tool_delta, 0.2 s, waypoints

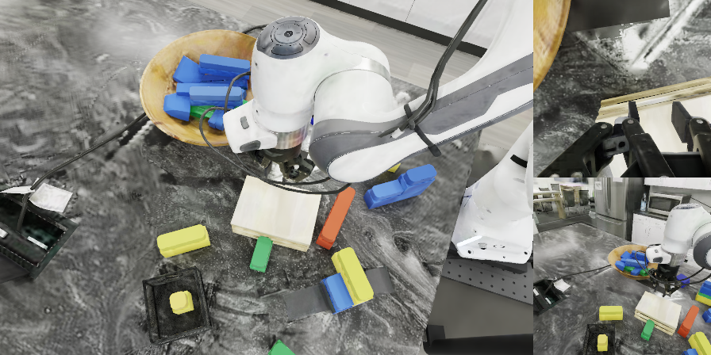R 25 612 318, -1 100 2, 87 1 -49, 37. Camera 697, 1 89 45, 100 -1 0

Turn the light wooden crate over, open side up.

R471483499496509556499
